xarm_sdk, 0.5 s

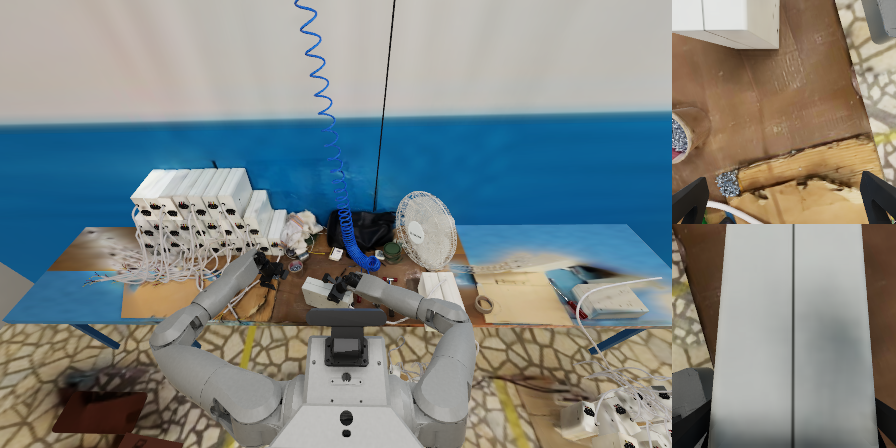R 591 70 157, 19 53 -83, 93 -36 -2, 77. L 607 340 248, 2 -28 -96, -94 32 -12, 89. Camera -122 2 1424, 69 3 -72, 1 -100 -3
right.set_servo_cartesian([590.6, 69.6, 156.7, -178.7, -34.2, 68.2])
right.set_gripper_position(731)
left.set_servo_cartesian([607.1, 339.7, 248.1, -173.2, -14.6, -110.6])
left.set_gripper_position(838)

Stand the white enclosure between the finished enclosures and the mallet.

right.set_servo_cartesian([607.9, 83.7, 196.6, -179.7, -38.9, 69.4])
right.set_gripper_position(351)
left.set_servo_cartesian([607.0, 339.8, 248.0, -173.1, -14.7, -110.6])
left.set_gripper_position(847)
